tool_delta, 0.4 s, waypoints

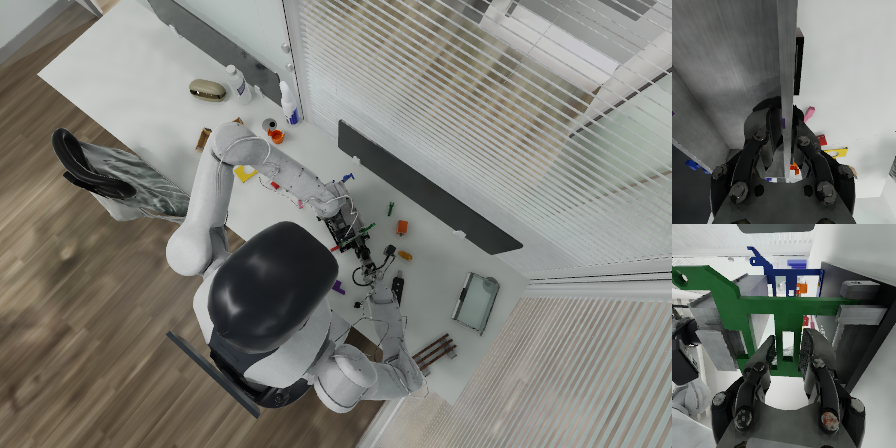R 92 1228 214, -36 -3 93, -2 100 2, 28. L -20 1149 282, 1 100 1, -89 1 -46, 3. Camera 1312, 1 98 22, 100 -1 0

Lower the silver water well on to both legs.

R499499501500500500498 L499501506498500499497
